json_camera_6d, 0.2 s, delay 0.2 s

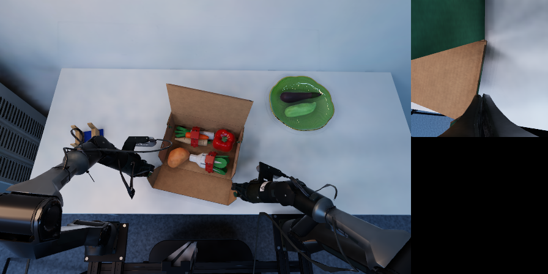R 109 181 795, -47 22 85, 85 36 38, 0. L -189 120 818, 45 40 80, -87 0 49, 0. Camera 863, 2 -36 -93
{"right": {"position": [0.109, 0.181, 0.795], "rotation": [0.224, -0.908, 0.353, 0.852, 0.358, 0.381], "gripper": 0.000}, "left": {"position": [-0.189, 0.120, 0.818], "rotation": [-0.195, 0.918, -0.346, -0.874, -0.002, 0.486], "gripper": 0.000}}

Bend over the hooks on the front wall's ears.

{"right": {"position": [0.117, 0.179, 0.792], "rotation": [0.201, -0.916, 0.346, 0.861, 0.334, 0.384], "gripper": 0.000}, "left": {"position": [-0.195, 0.113, 0.811], "rotation": [-0.209, 0.916, -0.342, -0.870, -0.014, 0.492], "gripper": 0.000}}
